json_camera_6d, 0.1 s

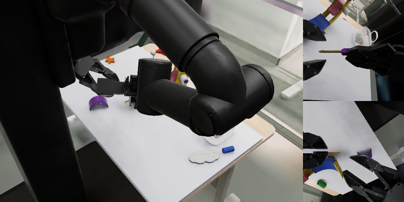R -62 -11 1064, -19 17 97, 3 -98 17, 11. L -132 -42 1106, 77 56 29, -45 81 -36, 45. Camera 898, 0 -73 -68
{"right": {"position": [-0.062, -0.011, 1.064], "rotation": [-0.982, -0.060, -0.179, 0.029, -0.984, 0.174], "gripper": 0.011}, "left": {"position": [-0.132, -0.042, 1.106], "rotation": [0.444, -0.148, -0.884, -0.455, 0.813, -0.364], "gripper": 0.045}}

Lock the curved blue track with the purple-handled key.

{"right": {"position": [-0.062, -0.011, 1.064], "rotation": [-0.982, -0.061, -0.179, 0.030, -0.984, 0.174], "gripper": 0.000}, "left": {"position": [-0.130, -0.042, 1.101], "rotation": [0.436, -0.138, -0.889, -0.468, 0.810, -0.355], "gripper": 0.045}}
